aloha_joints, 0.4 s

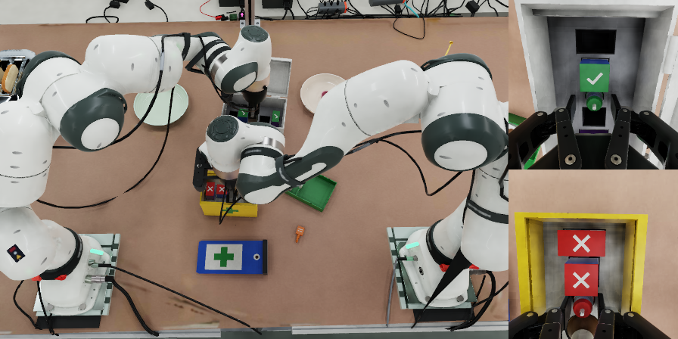R joints 56 27 18 -112 -14 137 -5, 179 60 86, 0 -1 -100, 100 -6 0, 34. L joints -46 39 -4 -90 3 128 -134, 446 -9 90, -1 0 -100, 99 -14 -1, 50. Camera -231 7 1070, 44 -1 -90, -3 -100 0
[-0.799, 0.674, -0.077, -1.578, 0.050, 2.240, -2.333, 0.57, 0.979, 0.476, 0.308, -1.956, -0.239, 2.386, -0.085, 0.38]

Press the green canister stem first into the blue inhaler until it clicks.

[-0.802, 0.677, -0.073, -1.576, 0.056, 2.244, -2.336, 0.57, 0.978, 0.465, 0.310, -1.962, -0.236, 2.381, -0.087, 0.38]
